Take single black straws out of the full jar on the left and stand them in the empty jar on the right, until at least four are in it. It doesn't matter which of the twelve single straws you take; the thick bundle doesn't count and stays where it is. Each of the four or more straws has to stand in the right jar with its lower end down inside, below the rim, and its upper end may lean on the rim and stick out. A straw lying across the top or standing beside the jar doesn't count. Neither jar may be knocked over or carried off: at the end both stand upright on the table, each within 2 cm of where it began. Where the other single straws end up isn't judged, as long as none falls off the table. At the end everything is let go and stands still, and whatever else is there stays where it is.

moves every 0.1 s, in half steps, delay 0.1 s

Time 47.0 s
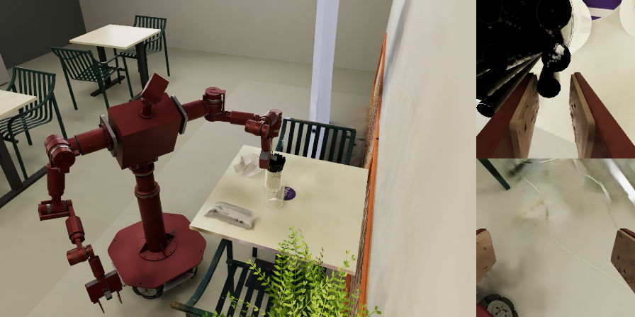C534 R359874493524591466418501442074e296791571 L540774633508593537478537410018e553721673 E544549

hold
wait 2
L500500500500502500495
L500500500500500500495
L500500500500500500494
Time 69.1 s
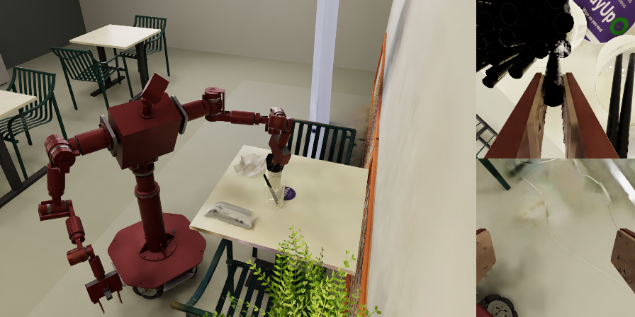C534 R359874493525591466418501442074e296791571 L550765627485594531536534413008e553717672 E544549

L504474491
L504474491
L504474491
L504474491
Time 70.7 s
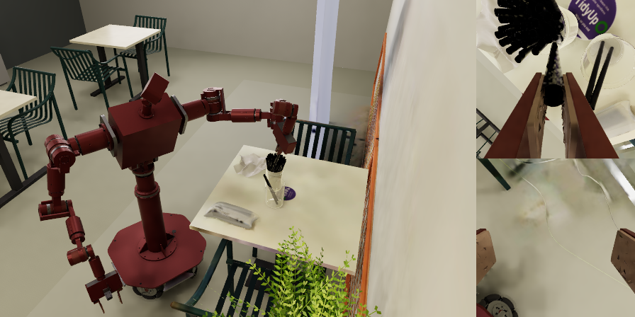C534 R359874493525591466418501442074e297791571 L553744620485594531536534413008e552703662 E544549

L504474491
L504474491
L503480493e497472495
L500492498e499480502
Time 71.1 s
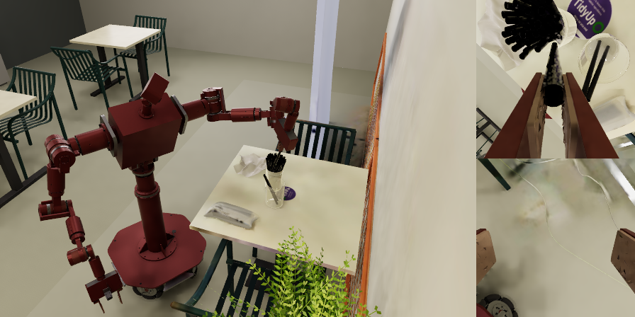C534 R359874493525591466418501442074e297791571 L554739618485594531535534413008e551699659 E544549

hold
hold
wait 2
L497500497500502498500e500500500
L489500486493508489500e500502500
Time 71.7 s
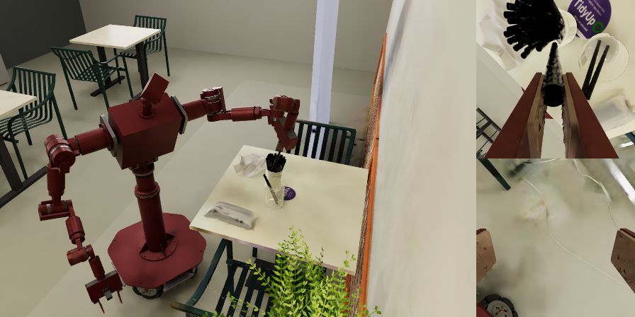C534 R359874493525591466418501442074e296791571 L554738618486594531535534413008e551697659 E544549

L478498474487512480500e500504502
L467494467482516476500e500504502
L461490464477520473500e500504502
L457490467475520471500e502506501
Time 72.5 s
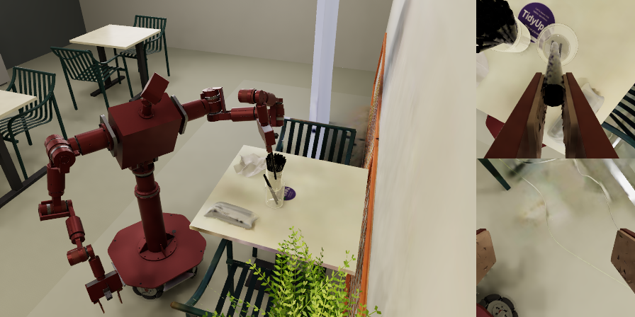C534 R359874493525591466418501442074e296791571 L540735607520598504521500402008e551698660 E544549

hold
hold
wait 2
L505522497e503514505
L520576489499498502500e506548517
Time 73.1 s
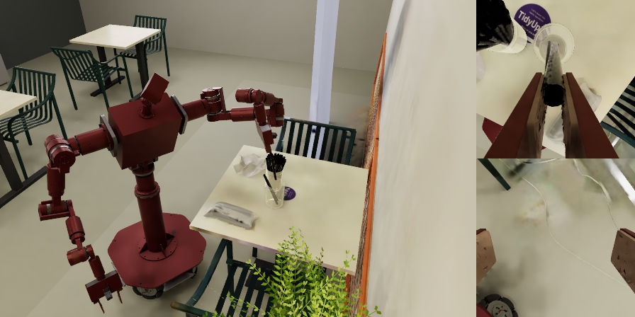C534 R359874493525591466418501442074e296791571 L539735606522598501520496402008e552700661 E544549

L532632488e509580531
L533658498e505592540
L525648509e500582541
L513600511502502500500e499554529
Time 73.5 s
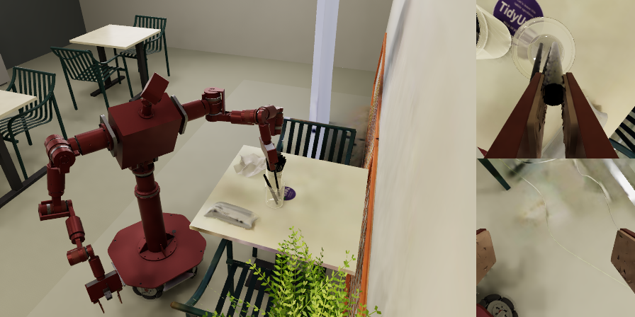C534 R359874493525591466418501442074e296791571 L546762604521598500521495402008e553714666 E544549

L504538507e498520511
L500508502
hold
hold
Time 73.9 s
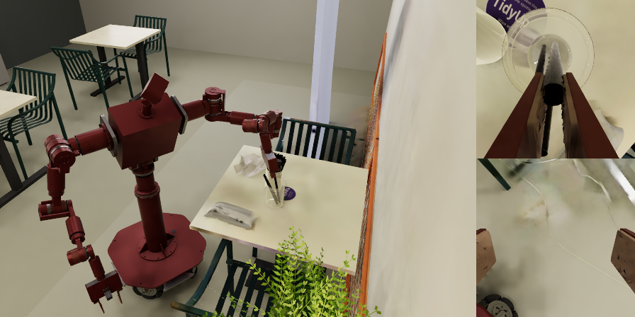C534 R359874493525591466418501442074e296791571 L547771606521598501521497402008e552720670 E544549

hold
L500500500500502500514
L500500500500500500511
hold
hold
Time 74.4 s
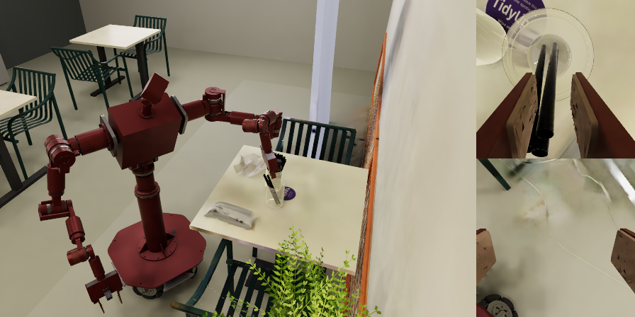C534 R359874493525591466418501442074e296791571 L547771606521598501520497402020e552720670 E544549

hold
hold
L500488500
L500476500
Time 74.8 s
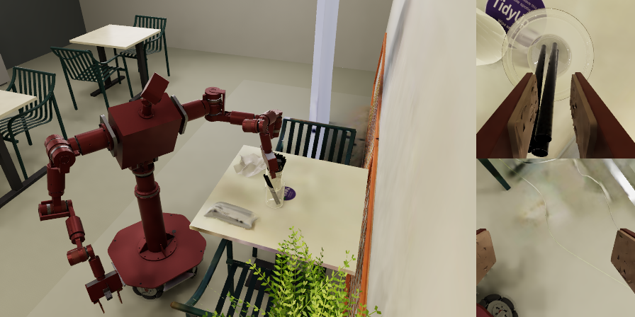C534 R359874493525591466418501442074e296791571 L547771606521598501520496402019e553719670 E544549

L500472500
L500474500
L500474500
L500484500
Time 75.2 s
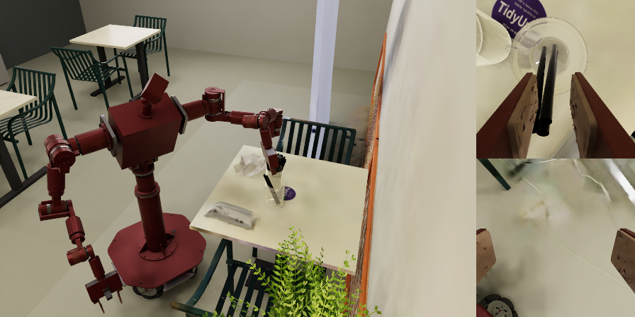C534 R359874493525591466418501442074e296791571 L547765606521598501520496402019e553717669 E544549

L500496498
hold
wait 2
L501504506503494503500e500502502
L509516520504474509500e500506508
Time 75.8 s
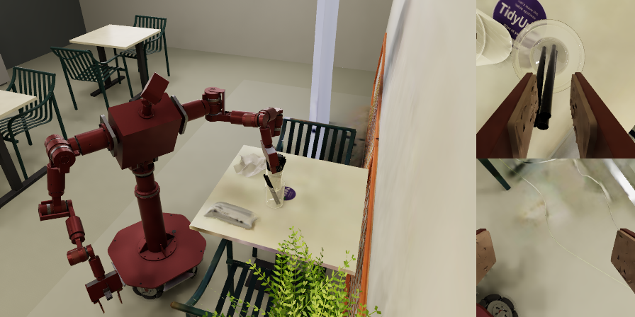C534 R359874493525591466418501442074e296791571 L547764606521598501521497402019e553716669 E544549

L513528538509448519500e500512516
L514534550514430523500e500516518
L513536556516422525500e499518521
L509534555519422526500e499518523
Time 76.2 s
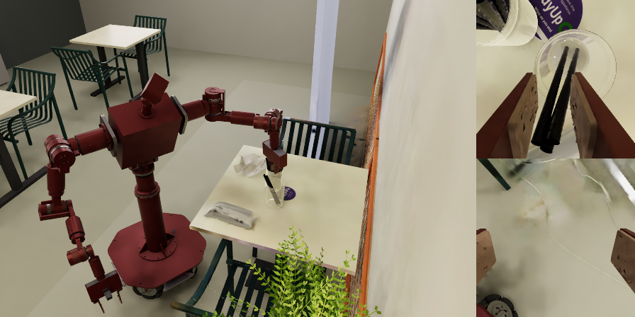C534 R359874493525591466418501442074e296791571 L549769614504599514559509420019e553718671 E544549

L504528550518430524500e499516521
L501520539516444517500e498512519
L500512525511466510500e500506510
L500506510503488505500e499504506
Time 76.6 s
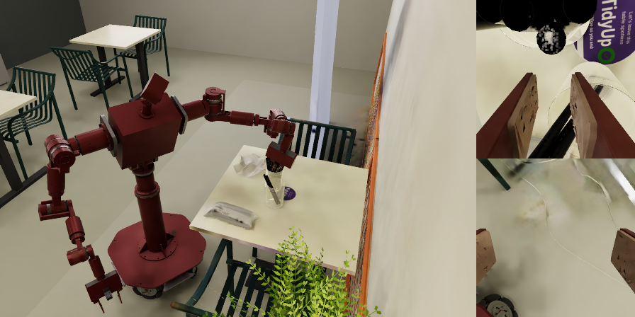C534 R359874493525591466418501442074e296791571 L551774623480596521586527458019e553721675 E544549

hold
hold
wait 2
L506498509e499500506
L516496525e501498520
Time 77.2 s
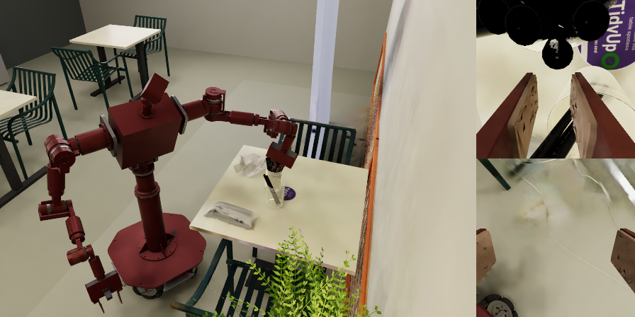C534 R359874493525591466418501442074e296791571 L551775624478595522587529461019e553722676 E544549

L517496527e501498522
L507498513e500498510
hold
hold
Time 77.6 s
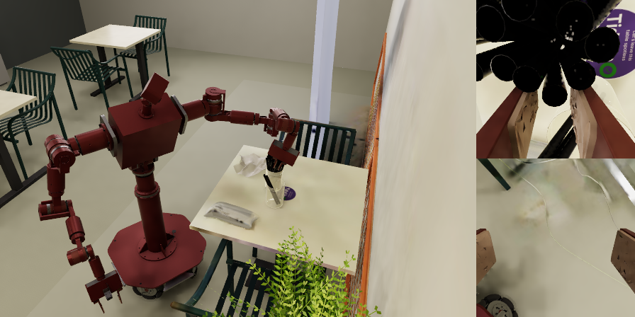C534 R359874493525591466418501442074e296791571 L553774628477595522587530462019e553721679 E544549

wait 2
L500500500500500500495
L500500500500500500495
L500500500500500500494
L500500500500500500494
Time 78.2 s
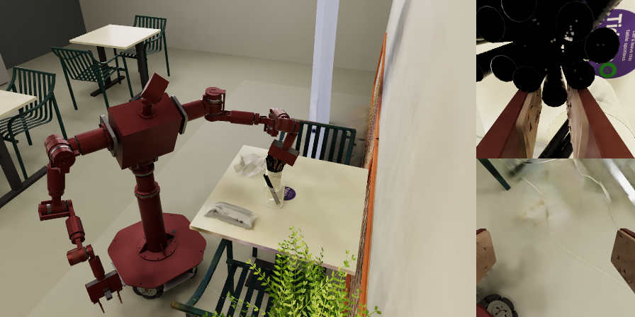C534 R359874493525591466418501442074e296791571 L553774628477595522587530461015e553721679 E544549

L500500502500500500495
L500502502500500500495
L500502500500500500495
L500500500500500500495
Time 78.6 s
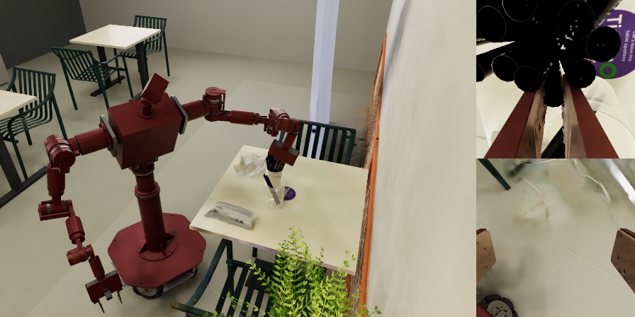C534 R359874493525591466418501442074e296791571 L553774628477595522587530461008e553721679 E544549

L500500500500500500506
L503490497
L505478495
L507474494
L506474492
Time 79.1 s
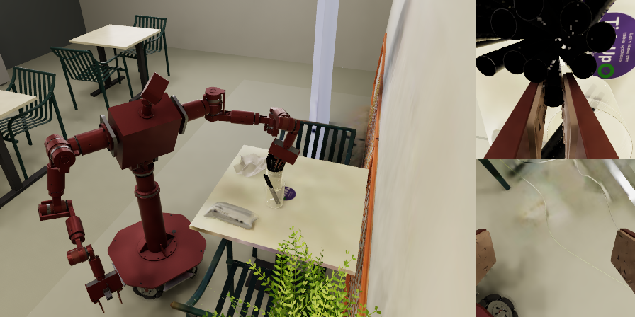C534 R359874493525591466418501442074e296791571 L554771628478595522588530462008e553720678 E544549

L505474495
L505474495
L505480495
L505480495
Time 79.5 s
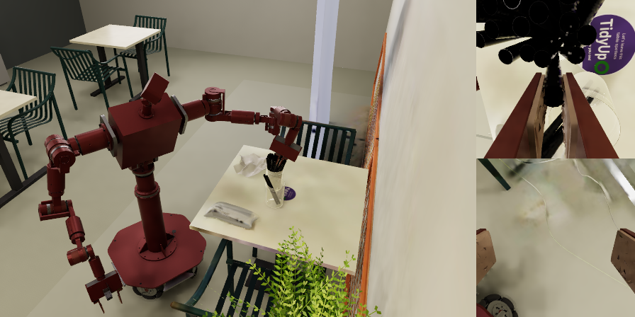C534 R359874493525591466418501442074e296791571 L555766627478595522588530462008e553717676 E544549

L507476494
L507474494
L505474495
L504474493
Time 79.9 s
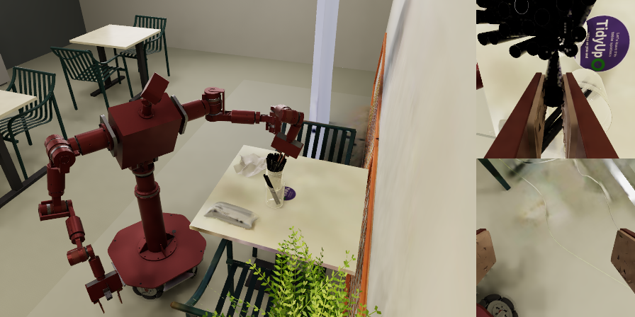C534 R359874493525591466418501442074e296791571 L556761626478595522588529462008e553715674 E544549

L506474492
L505480495
L505480495
L505476495
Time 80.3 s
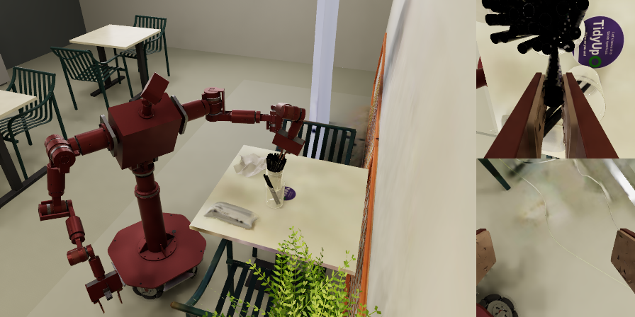C534 R359874493525591466418501442074e297791571 L558755625478595522588529462008e553712671 E544549

L505474495e500474492
L507474494e500472492
L507474494
L507474494
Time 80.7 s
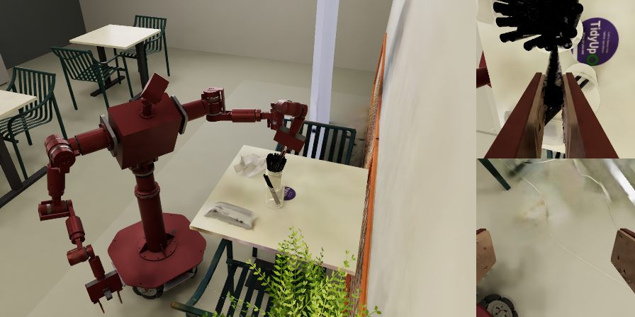C534 R359874493525591466418501442074e297791571 L559750623478595522588529462008e553708669 E544549

L505480495
L505482495
L505476495
L506474492
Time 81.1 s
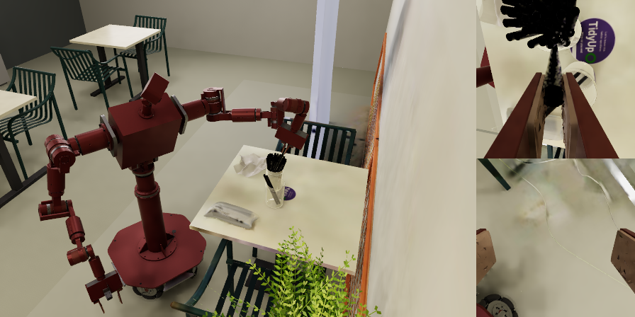C534 R359874493525591466418501442074e297791571 L560745622477595522587530462008e553704667 E544549

L506474492
L507474494e496470491
L507474494e496468493
L505480495
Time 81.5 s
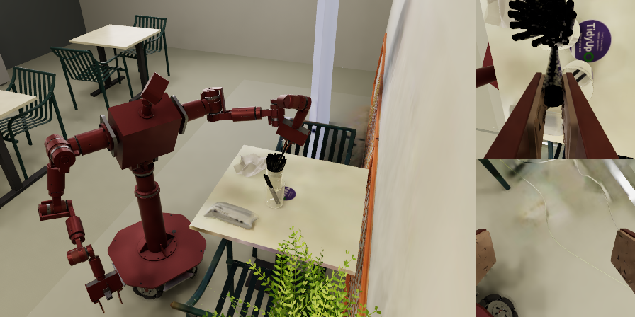C534 R359874493525591466418501442074e297791571 L561739621478595522587530462008e552700664 E544549

L501492498
hold
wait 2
L497500497500504498500e500500498
L489500486497512495500e500502498
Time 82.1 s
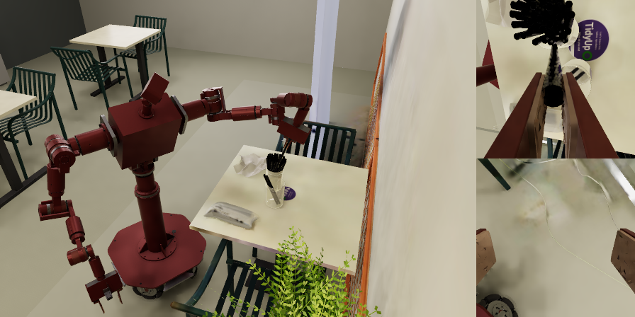C534 R359874493525591466418501442074e297791571 L562738621478595522587529461008e552698663 E544549

L478498474493522489500e500504498
L467496467489530486500e501504496
L460494462486536483500e501506496
L452494460485540479500e501506494
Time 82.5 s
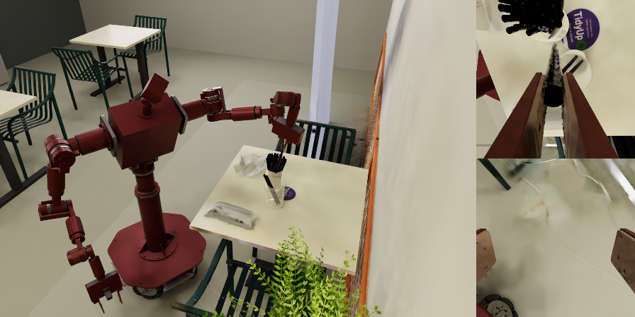C534 R359874493525591466418501442074e297791571 L557736616488597519582521447008e552698663 E544549

L446494461483540479500e501506494
L445492466481538482500e501506496
L446492474481536482500e501506496
L454494480484532485500e501506496
